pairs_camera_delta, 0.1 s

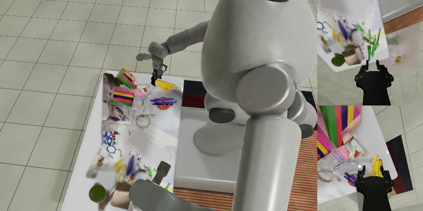R -10 -152 1305, -3 48 88, 58 -71 41, 56. L -37 378 876, -2 42 91, 89 43 -18, 29. Camera 1100, 0 -51 -86

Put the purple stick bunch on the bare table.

R: position x=+5 y=+44 z=-34 rotation rx=-0.4 ry=-7.2 rz=-13.2 grip=+1 | L: position x=+0 y=+0 z=+0 grip=+1
